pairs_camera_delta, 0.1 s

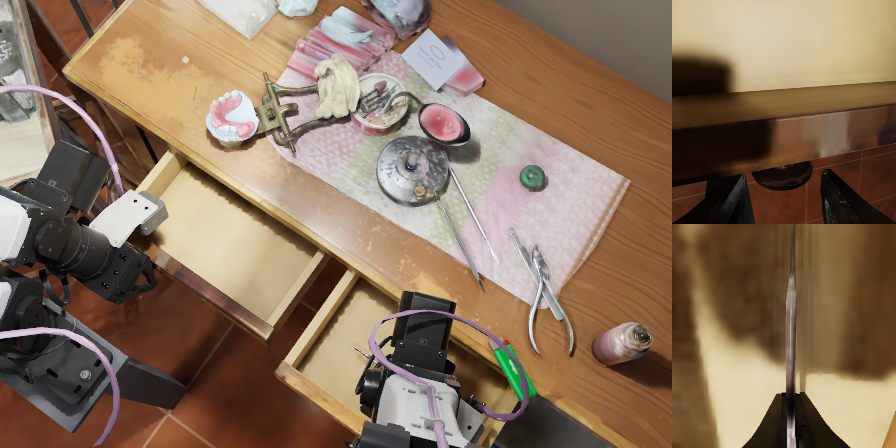R 87 196 922, 8 16 98, -55 83 -9, 4. L -254 65 959, 34 31 89, 78 43 -45, 39. Camera 887, 0 -29 -96

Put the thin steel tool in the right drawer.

R: position x=+6 y=-13 z=+8 rotation rx=+3.2 ry=+2.7 rz=+0.3 grip=-4 | L: position x=+0 y=+0 z=+0 grip=-1
